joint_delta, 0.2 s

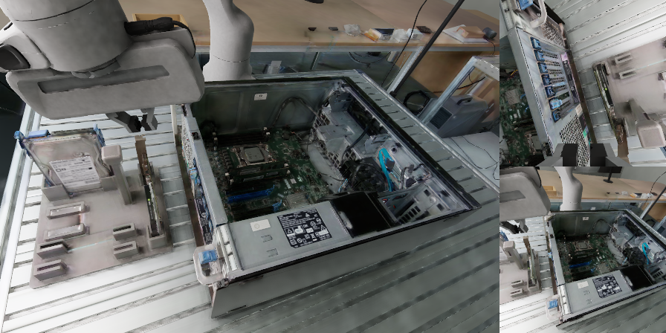R joints 22 -4 -27 -140 13 124 15, 435 -6 234, -17 23 -96, 28 -92 -27, 9. Camera 678 170 478, -67 -4 -74, -24 96 16

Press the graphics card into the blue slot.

R487573477564559456343501
